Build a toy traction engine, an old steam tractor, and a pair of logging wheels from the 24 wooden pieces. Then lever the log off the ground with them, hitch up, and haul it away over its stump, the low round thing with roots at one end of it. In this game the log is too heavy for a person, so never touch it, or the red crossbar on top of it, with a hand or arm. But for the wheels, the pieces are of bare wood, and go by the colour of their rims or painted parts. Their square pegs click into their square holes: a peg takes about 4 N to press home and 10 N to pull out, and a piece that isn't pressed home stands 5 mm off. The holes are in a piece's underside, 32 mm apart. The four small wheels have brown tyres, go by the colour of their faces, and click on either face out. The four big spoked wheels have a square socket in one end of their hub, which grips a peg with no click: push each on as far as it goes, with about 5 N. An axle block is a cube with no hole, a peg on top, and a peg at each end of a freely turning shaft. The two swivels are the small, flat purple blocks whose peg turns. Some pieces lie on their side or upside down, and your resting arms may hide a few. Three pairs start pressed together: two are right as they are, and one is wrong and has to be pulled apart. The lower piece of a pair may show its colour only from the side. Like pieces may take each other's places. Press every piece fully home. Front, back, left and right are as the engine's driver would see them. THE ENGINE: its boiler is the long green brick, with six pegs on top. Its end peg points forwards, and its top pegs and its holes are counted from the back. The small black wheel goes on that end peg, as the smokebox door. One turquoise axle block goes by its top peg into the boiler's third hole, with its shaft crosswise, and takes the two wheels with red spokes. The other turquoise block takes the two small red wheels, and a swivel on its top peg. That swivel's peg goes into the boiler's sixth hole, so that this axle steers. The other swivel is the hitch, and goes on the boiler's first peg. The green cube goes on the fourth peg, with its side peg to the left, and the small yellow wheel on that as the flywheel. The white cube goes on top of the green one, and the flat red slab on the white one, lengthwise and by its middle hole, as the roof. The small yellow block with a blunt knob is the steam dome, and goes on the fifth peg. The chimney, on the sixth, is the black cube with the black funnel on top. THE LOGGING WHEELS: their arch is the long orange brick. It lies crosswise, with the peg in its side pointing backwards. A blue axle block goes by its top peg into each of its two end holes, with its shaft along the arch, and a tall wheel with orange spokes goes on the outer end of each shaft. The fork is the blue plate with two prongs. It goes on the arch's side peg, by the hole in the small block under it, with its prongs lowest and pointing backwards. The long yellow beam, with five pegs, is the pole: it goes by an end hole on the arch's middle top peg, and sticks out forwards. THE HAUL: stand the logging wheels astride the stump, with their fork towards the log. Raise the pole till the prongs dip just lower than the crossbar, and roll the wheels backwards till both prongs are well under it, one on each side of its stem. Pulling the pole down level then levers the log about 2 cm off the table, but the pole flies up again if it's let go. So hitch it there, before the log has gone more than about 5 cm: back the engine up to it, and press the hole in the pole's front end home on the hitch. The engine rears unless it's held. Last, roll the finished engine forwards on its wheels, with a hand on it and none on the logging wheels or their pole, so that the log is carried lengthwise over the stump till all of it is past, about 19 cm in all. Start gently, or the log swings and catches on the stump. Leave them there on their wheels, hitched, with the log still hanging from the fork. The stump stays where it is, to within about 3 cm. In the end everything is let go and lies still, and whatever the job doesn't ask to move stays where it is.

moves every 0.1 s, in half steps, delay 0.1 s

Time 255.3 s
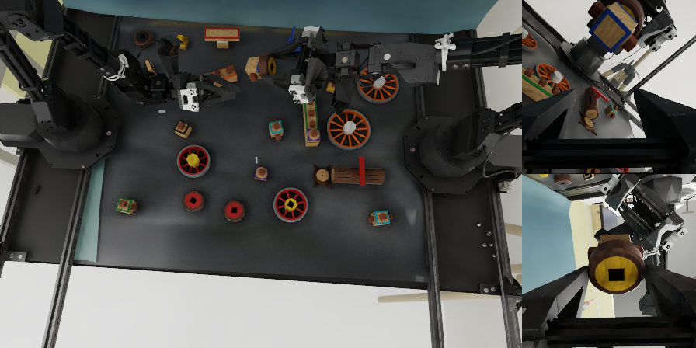C574 R507645350409535521476497403051 L492664343598482492481421442055

R562570449509474516490 L515508477425520487500
R543582478504488504490 L515508477425522489500
R524568505 L533500477435520489500
R515556517498504492490 L551494476448518490500
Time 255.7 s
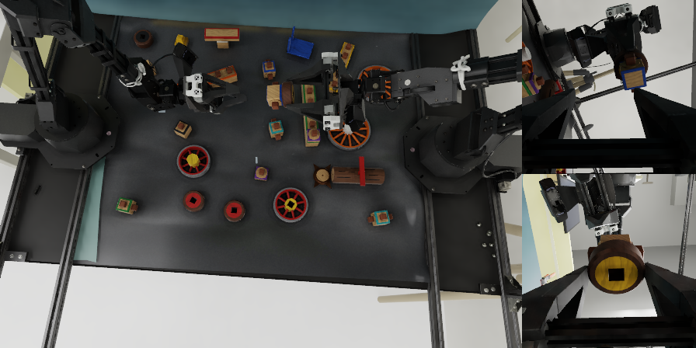C574 R514650339403523509491500400051 L495664342596473496473405487055

R509548524498506490490 L559486473472514493500
R509546526497506488490 L557480471490510496500
R509546526499506488490 L535486472498508498500
R509546526499506488490 L515490473500508498500
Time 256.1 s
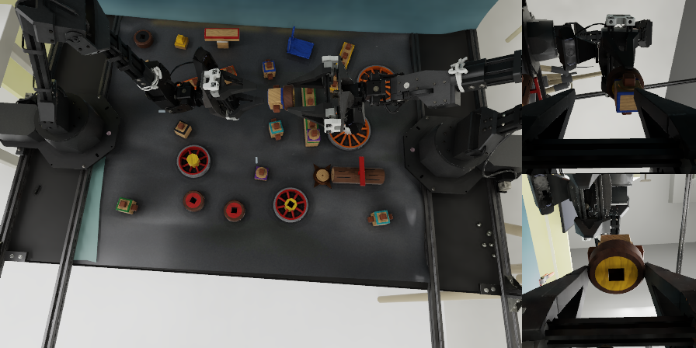C574 R514652339403524508491500400051 L504662341595470497470404501055

R509532524500506492490 L503492476502506498500
R507518518500504496490 L501494476502506500500
R502510508 L501494474502506500500
R500504502 L499492474502508498500
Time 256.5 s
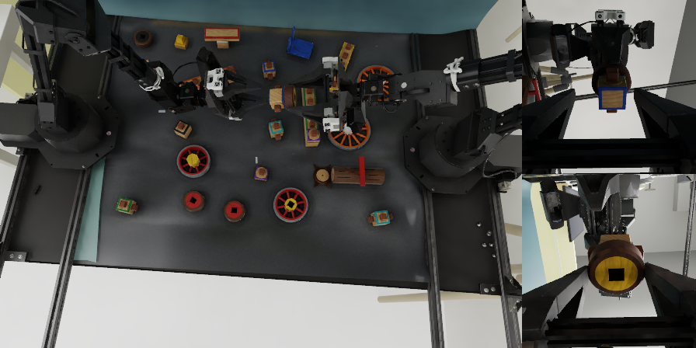C574 R515656342404527511489500401051 L505662340596471496471404501055

L499492480502506498500
L497492488
L500490494
L498492498
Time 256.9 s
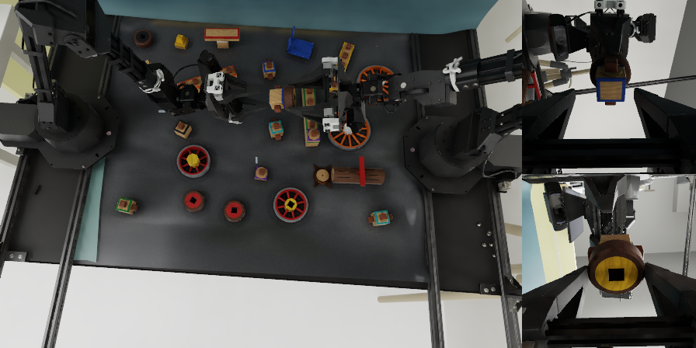C574 R515656342404527511489500401051 L505661338595470494470404501055

L498496498
hold
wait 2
L518486495
L538472490500496500500
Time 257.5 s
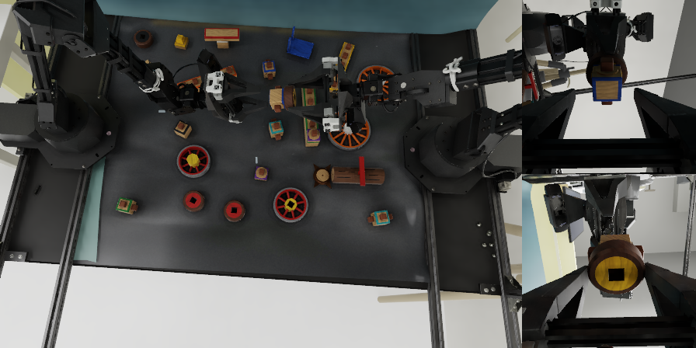C574 R515656342404527511489500401051 L505660338595470494470405501055

L552470490
L554476492
L544484500
L534488504
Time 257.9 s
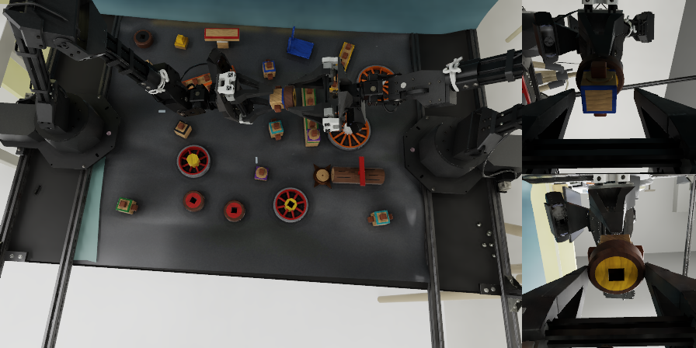C574 R515656342404527511489500401051 L513656336595470495470405500055

L522494503
L516498501
L510500502
L508502500
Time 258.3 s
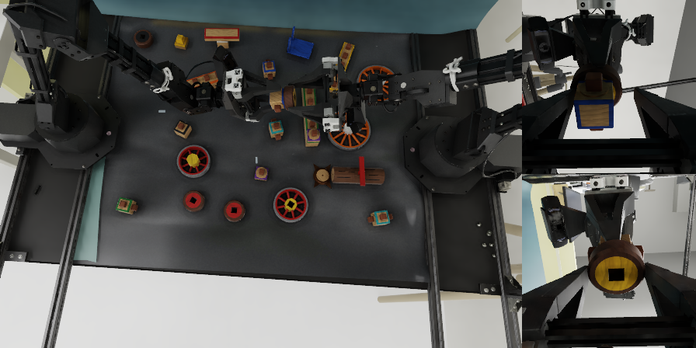C574 R515656342404527511489500401051 L515655336595470495470405500055

L506504500500500500460
L506504500500500500460
L506500502500500500460
R502506500 L504494502500500498471
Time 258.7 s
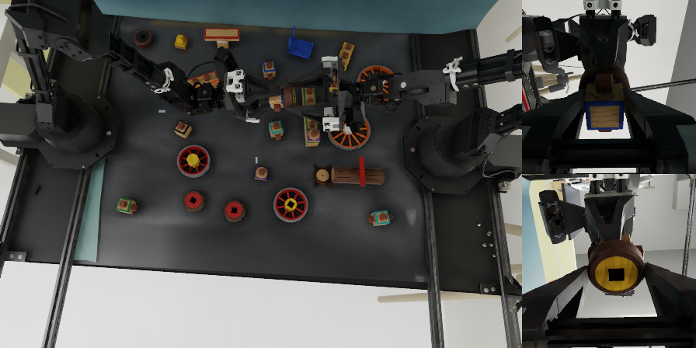C574 R515655342404526510489500401051 L516656336595471495471404500030

R502504500 L502496502500500498471
R502506500 L504496500500500498471
R500504500 L504496500
R500504500
R500506500 L500500500
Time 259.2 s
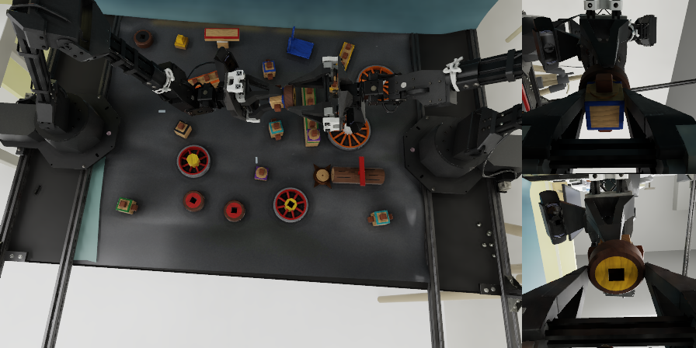C574 R515655342404526511489500401051 L516656336595471495471404500030

R500504500 L498506500500500502490
R500504500 L500506502
R500504500 L500506502
R504502500 L492504500
R506502498 L488506501
R510502500 L482510501
R512502499 L476508501
R510500500 L472512501
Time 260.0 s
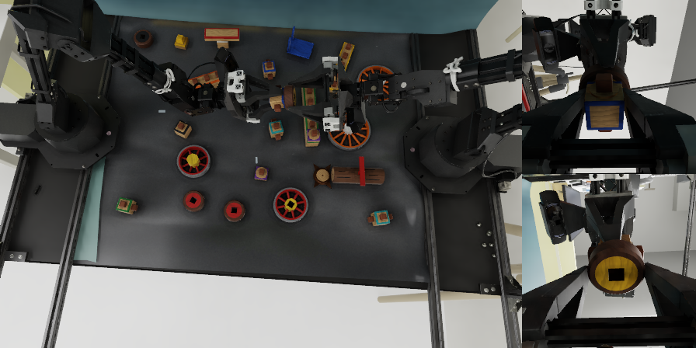C574 R515655342404526510489500401051 L516656336595470495470405500030

R510500502 L468512503
R506496502 L466508503
R502494502 L462512506
R502492500 L470510507
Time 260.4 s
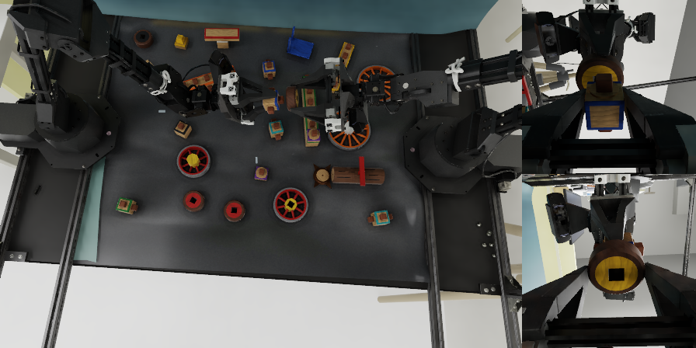C574 R517657342405528511489500401051 L511658335595470494470405501030

R500492500 L480508509
R500492498 L488504511
R500496498 L488504511
L488504511
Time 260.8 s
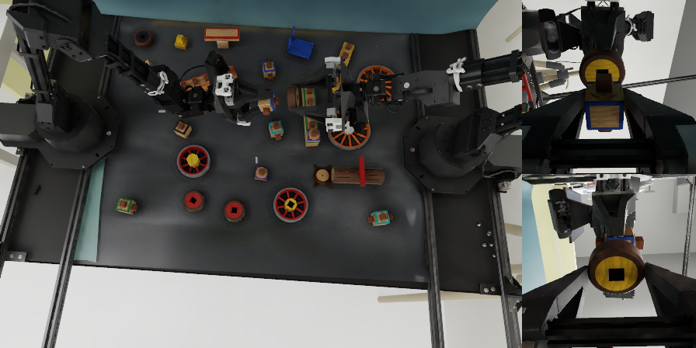C574 R517656342404527511489500401051 L510658335595470494470405501030

L488504511
L492506508
L496504504
hold
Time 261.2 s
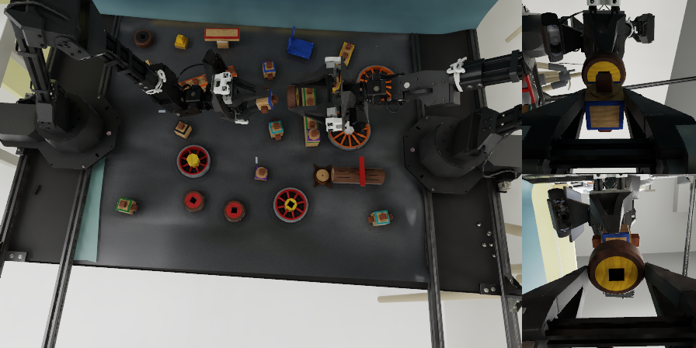C574 R517656342404527511489500401051 L509659336596471495471404500030

hold
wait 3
R522492505500502498490 L472506497
R544484510500504498490 L446512494500502502490
R526490551499520486490 L438494449501510516490
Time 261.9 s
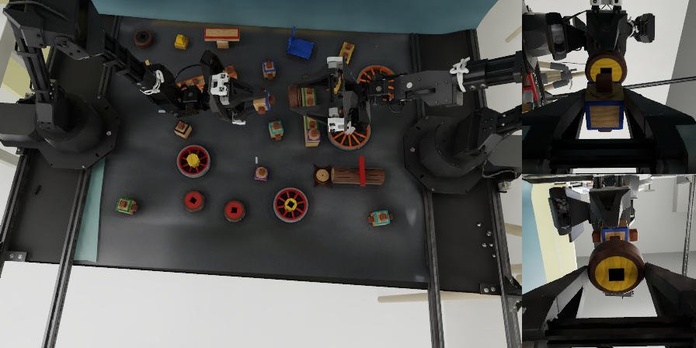C574 R520654342404527511488499401051 L505660336596472495472404500030

R496500590499536476490 L440478405501516530490
R455514612492542462490 L438466367500524540490
R429526617484544455490 L433470349498530546490
R421540620478550447490 L437484383496524540490
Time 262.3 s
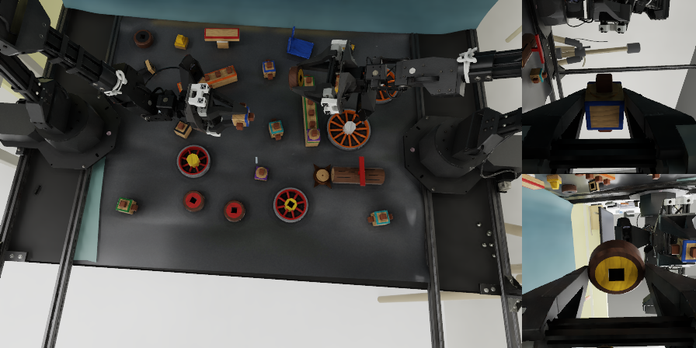C574 R516657359417547529466500406051 L493654318598492483492400501030

R421548616476554445490 L444496414496518534490
R432554593471552443490 L468506457497510522490
R441560569467546443490 L487510479498506510490
R449564528459538442490 L500512492
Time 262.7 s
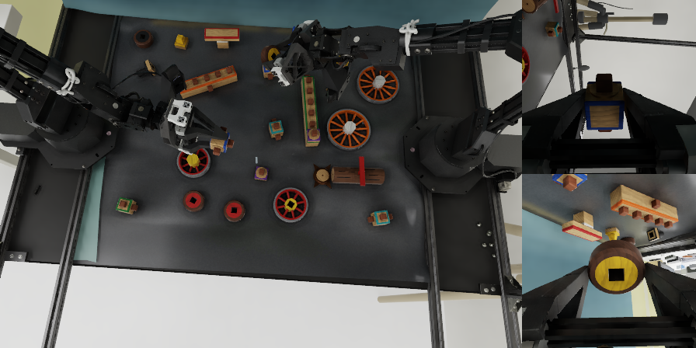C574 R505669377450577540438501422051 L485652308597504476505400502030

R452566498453530442490 L500512492
R461562470449524442490 L502510492
R468560453447520442490 L502510492
R478564449454514450490 L502510492
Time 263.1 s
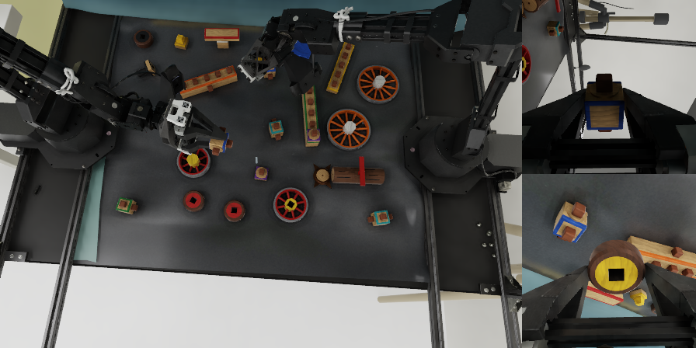C574 R499684375489598519426504433051 L485652308597505476505400502030

R484568451462508460490 L502506494
R491560468479502479490 L502504496
R493548484492500492490
R494522494
